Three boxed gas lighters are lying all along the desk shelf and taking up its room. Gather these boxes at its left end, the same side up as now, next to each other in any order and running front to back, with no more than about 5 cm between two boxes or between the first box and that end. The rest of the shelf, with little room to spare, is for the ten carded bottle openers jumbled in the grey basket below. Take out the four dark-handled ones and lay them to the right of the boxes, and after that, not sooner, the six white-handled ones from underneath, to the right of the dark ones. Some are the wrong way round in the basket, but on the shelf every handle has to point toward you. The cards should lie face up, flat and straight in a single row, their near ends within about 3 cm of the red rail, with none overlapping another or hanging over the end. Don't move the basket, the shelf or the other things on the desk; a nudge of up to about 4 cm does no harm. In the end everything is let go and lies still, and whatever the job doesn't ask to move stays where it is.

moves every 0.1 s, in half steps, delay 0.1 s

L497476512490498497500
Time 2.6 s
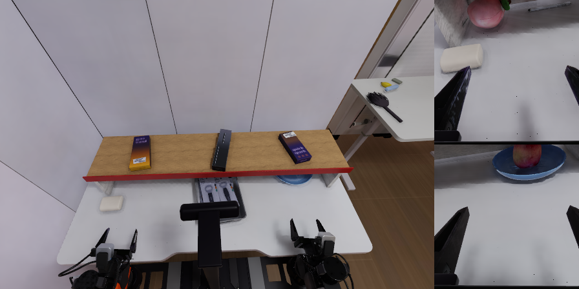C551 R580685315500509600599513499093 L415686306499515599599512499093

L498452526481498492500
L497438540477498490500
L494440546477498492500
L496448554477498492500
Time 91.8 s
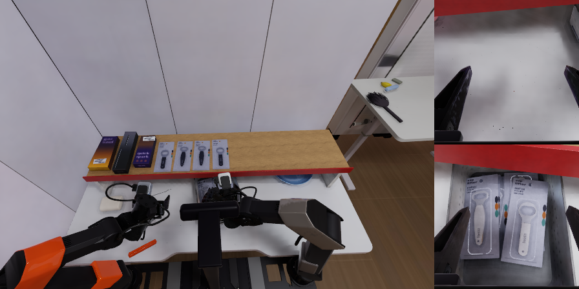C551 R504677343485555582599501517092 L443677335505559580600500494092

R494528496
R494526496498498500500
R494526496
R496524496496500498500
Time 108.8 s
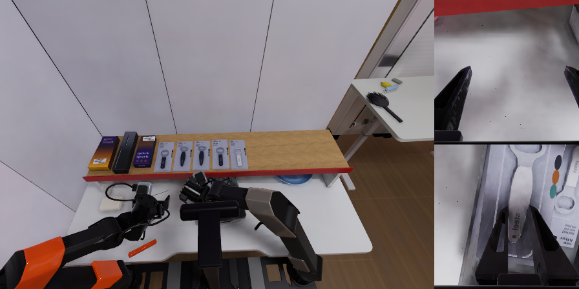C551 R489690342487582555592490537019 L443677335505559580600500494092

R532490472
R532488472500500504490
R534486471
R539486467
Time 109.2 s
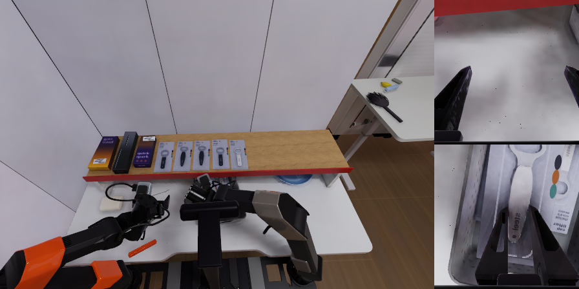C551 R495690336487583555592490537019 L443677335505559580600500494092

R545482459502502504490
R552480456
R558478452
R560476455502500506490
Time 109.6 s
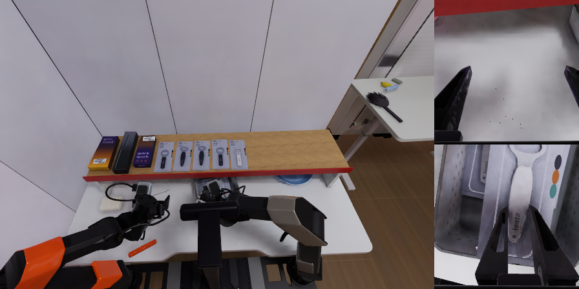C551 R503688330487582555593490536019 L443677335505559580600500494092

R561472459504500506490
R561468461504500506490
R561460469
R562454477502500504490
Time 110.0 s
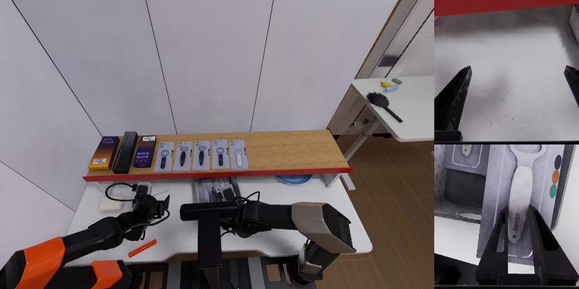C551 R515683321485581556593492536019 L443677335505559580600500494092

R559448487504500506490
R559446493504500506490
R556444498504502506490
R554442506504502506490
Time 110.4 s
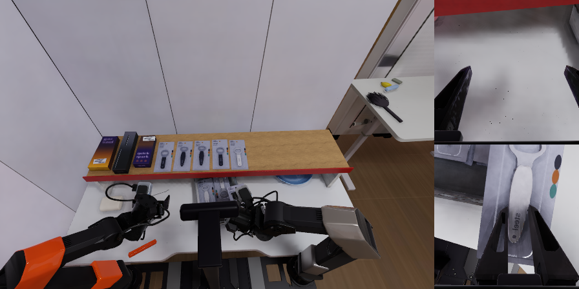C551 R527674319485580557593493535019 L443677335505559580600500494092

R547440520505504508490
R546440528503506508490
R539448543502508506490
R534456557500510506490
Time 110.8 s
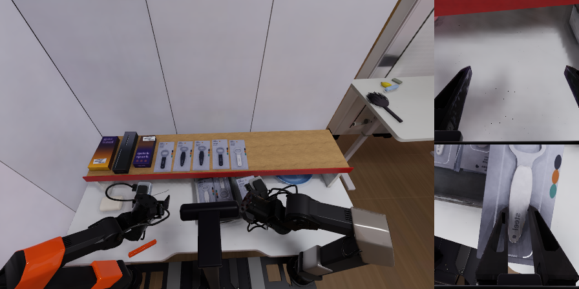C551 R533665323483579559593494535019 L443677335505559580600500494092

R527470566500512506490
R524478574500514504490
R520486578500514502490
R516492580498512502490
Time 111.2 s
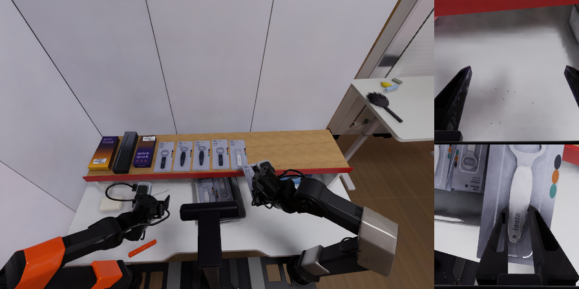C551 R538658336484578560595496531019 L443677335505559580600500494092

R514498579496512502490
R514498581498512502490
R511504583498510500490
R511506583496510500490
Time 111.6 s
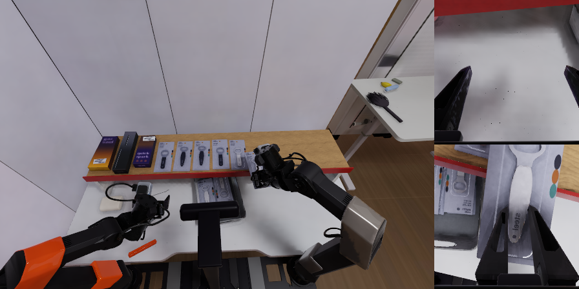C551 R540657350485579560596498527019 L443677335505559580600500494092

R512512581496510502490
R512516581496510500490
R512522579496510500490
R510524579496508502490
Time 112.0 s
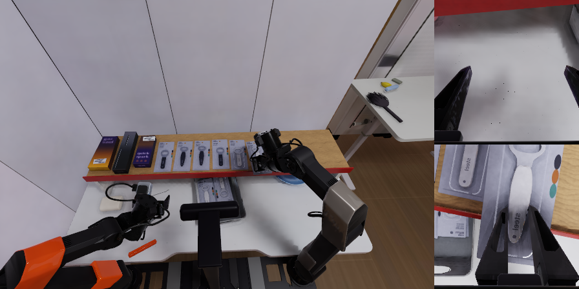C551 R541658362487580559597499522019 L443677335505559580600500494092

R511536567496508500490
R509544557498506500490
R505556533
R505562510
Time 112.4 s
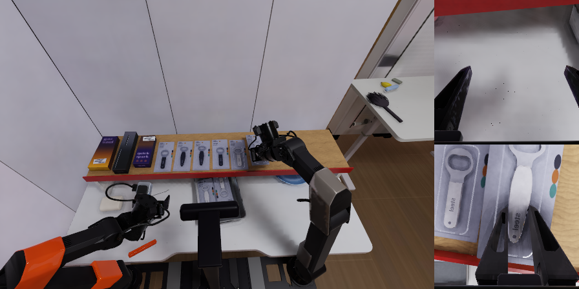C551 R542663374489579560598500519019 L443677335505559580600500494092

R506550498
R506530496
R504512498500502500514
R504508496498502500514
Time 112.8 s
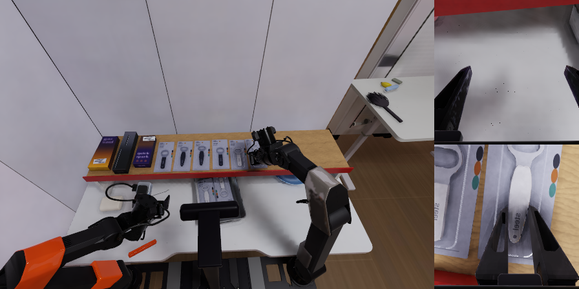C551 R542670375489580559598500519019 L443677335505559580600500494092

R504504498498500500511
R502504498
R504504500
R504504500
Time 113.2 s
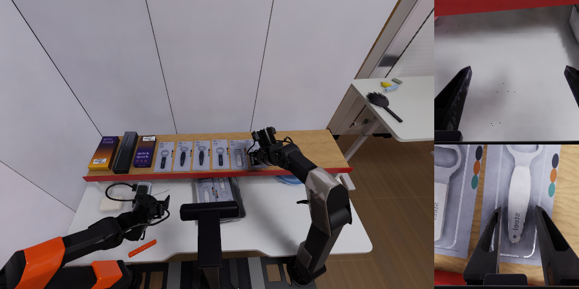C551 R543670375489580559598500518031 L443677335505559580600500494092

R504504498
R502490494
R503476488
R506452478
R502430478
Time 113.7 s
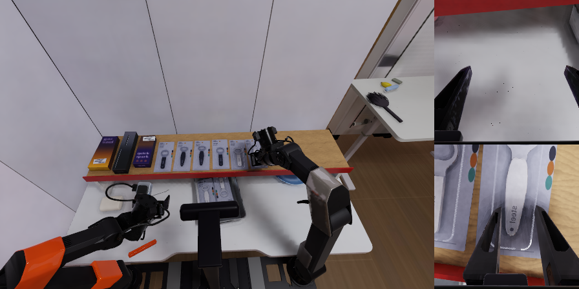C551 R544669373490582557598499518031 L443677335505559580600500494092

R499444488
R494472498
R496494500
hold
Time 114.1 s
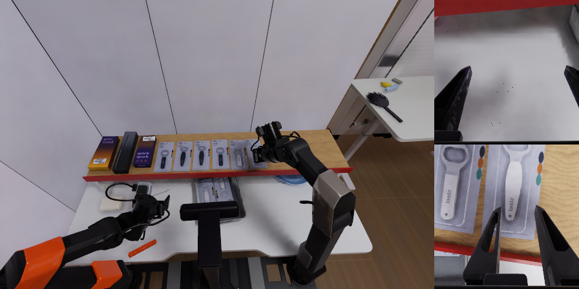C551 R544661371489580559598500518031 L443677335505559580600500494092

hold
hold
R482494480504500500540
R467492461506502500540
R454488444508500503540
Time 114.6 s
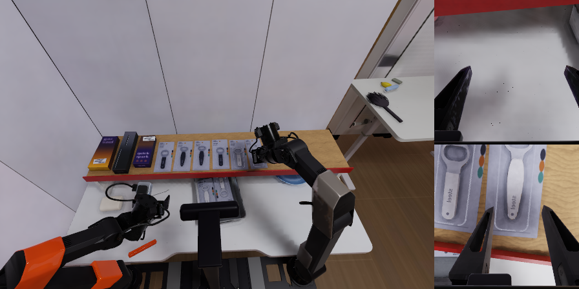C551 R543661369491580559599499516055 L443677335505559580600500494092

R452484442510498503528
R452486442512496503516
R452492442510496503505
R452500442510498503500
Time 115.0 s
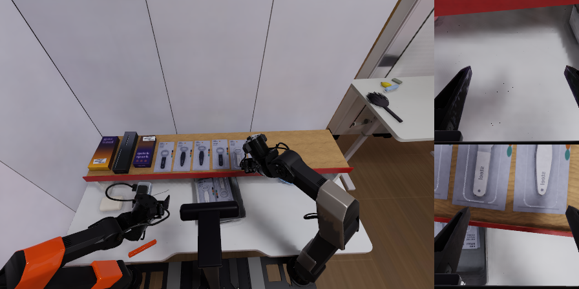C551 R533660358491576565599500514092 L443677335505559580600500494092

R450506444510498503500
R448518448510496501500
R448528452510494501500
R449538460508494501500
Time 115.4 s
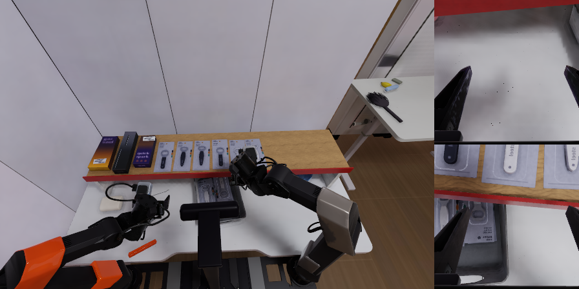C551 R526662350491571570599500512092 L443677335505559580600500494092

R451544466508494501500
R452548476508494501500
R453556480506494498500
R455558486506496498500
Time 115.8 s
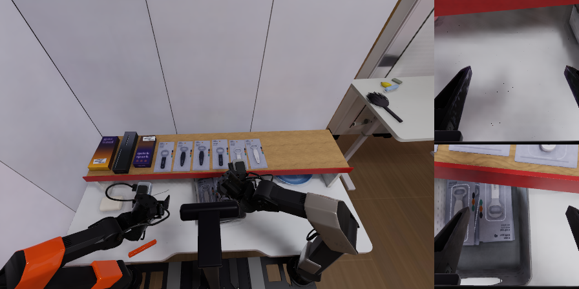C551 R516669345488566574599501515092 L443677335505559580600500494092

R453558488506496498500
R471540492
R475536492502496498500
R474534496506498500500
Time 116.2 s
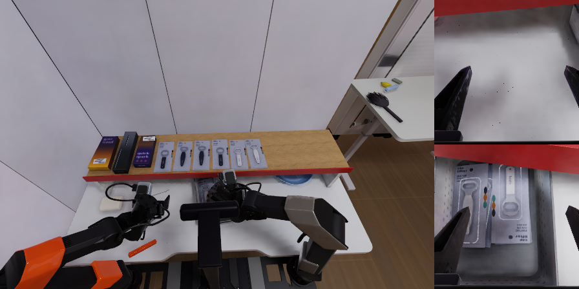C551 R509678344487563576599500517092 L443677335505559580600500494092

R474534494
R484528495
R486522497502498498500
R486518497
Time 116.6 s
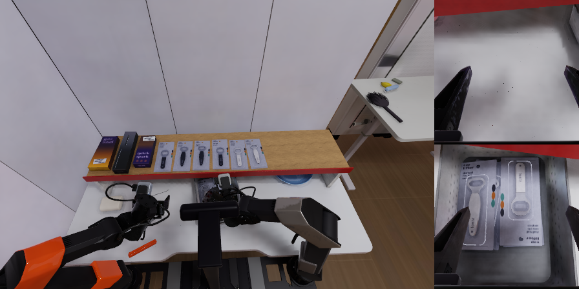C551 R505682343486560578599501517092 L443677335505559580600500494092

R486520495
R488518497502498500500
R488516499
R490516497
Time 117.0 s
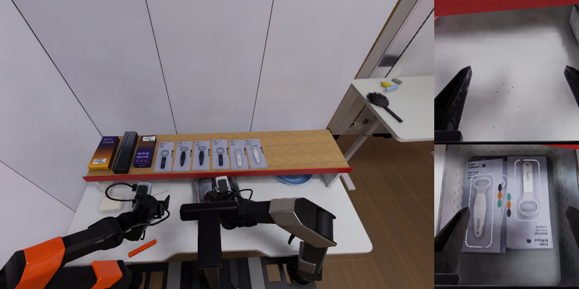C551 R503685343485560579598501518092 L443677335505559580600500494092

R490514497502500498500
R492512497
R494508498
R498504500
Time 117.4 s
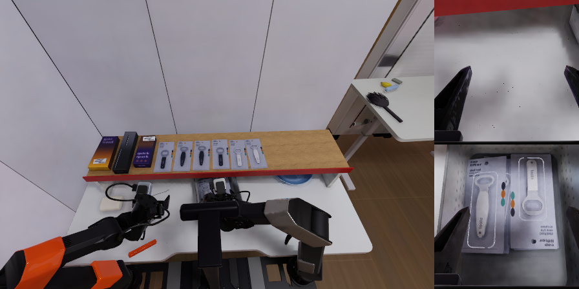C551 R501687342486559580598500518092 L443677335505559580600500494092

hold
hold
hold
R488516499490496497460
R474530498478494494460
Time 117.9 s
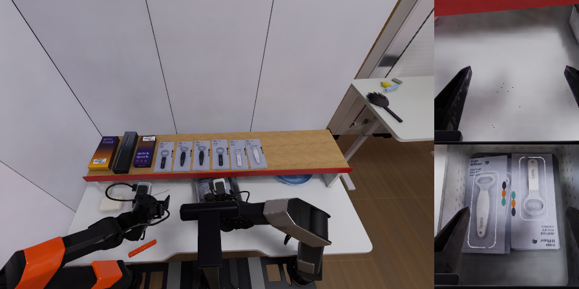C551 R501688342485560579598500519085 L443677335505559580600500494092

R468538501473494492460
R465538505473494492472
R467542505473494490484
R467542505475496490495
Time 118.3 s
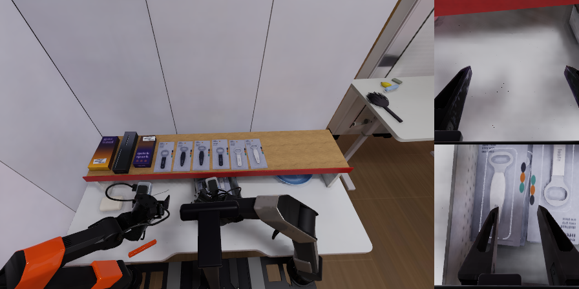C551 R495694341484574566597499524034 L443677335505559580600500494092

R469540506477496490500
R473538506479496490500
R485538507486498495500
R494540506494500498500
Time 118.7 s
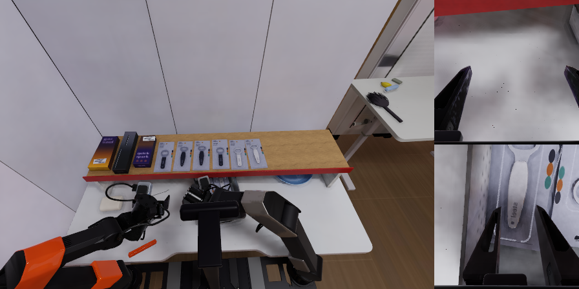C551 R489701341486583553596498528031 L443677335505559580600500494092

R500532504
R504526500
R504514502498500498469
R504508500498500498468
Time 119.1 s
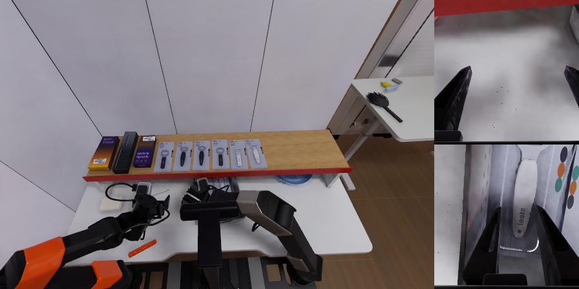C551 R488705342486584553596498528019 L443677335505559580600500494092

R502508498498500498482
R502508498498500498482
R502508500498500498482
R502482500
R502456498
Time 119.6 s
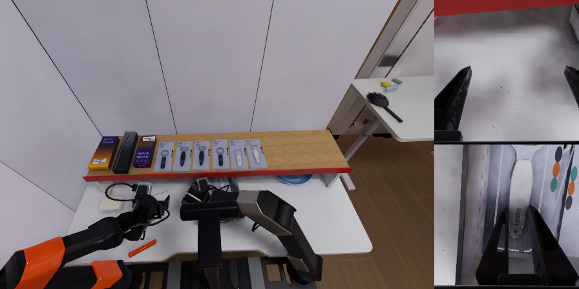C551 R489705341488584552596497528018 L443677335505559580600500494092

R500420500
R494390506
R490414505503500508490
R492456503503500508490
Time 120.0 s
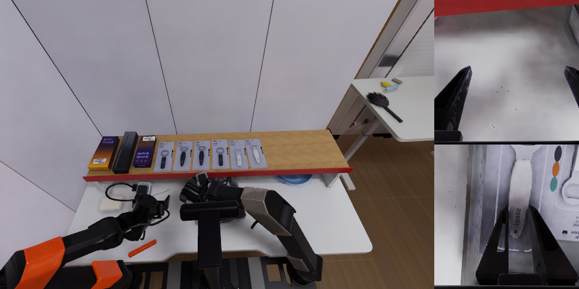C551 R489694341490585551596495528018 L443677335505559580600500494092

R498486500
R500494500
R500494500
R500494500
R500494500
R500496500
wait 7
R513498489
R528496478
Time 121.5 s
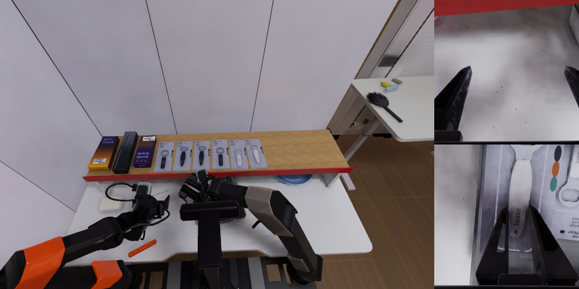C551 R489691341488585551596497528018 L443677335505559580600500494092

R536492471502502502490
R536486471
R543484467
R547486464502502502490
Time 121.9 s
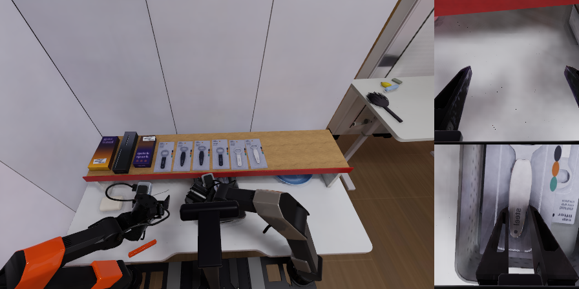C551 R496690336488585552596497527018 L443677335505559580600500494092

R553484460502504502490
R556480458
R559476459504502502490
R561474461504504504490
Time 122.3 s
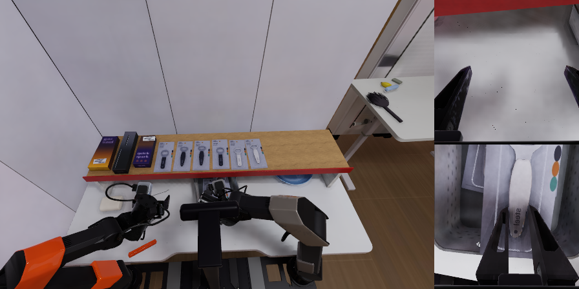C551 R505688328489584553597497525018 L443677335505559580600500494092

R561472463
R561468465504502502490
R560460473
R558456479504502502490
